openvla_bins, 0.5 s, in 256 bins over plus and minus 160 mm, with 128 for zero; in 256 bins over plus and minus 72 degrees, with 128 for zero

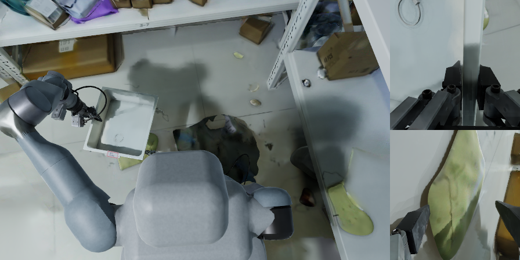R -232 122 1555, -77 -19 61, -47 -48 -74, 75. L -420 -43 1382, 33 36 87, -93 -6 37, 12. Camera 1554, -1 -32 -95

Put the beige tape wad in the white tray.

154 120 99 118 125 145 189 128 128 128 128 128 128 0
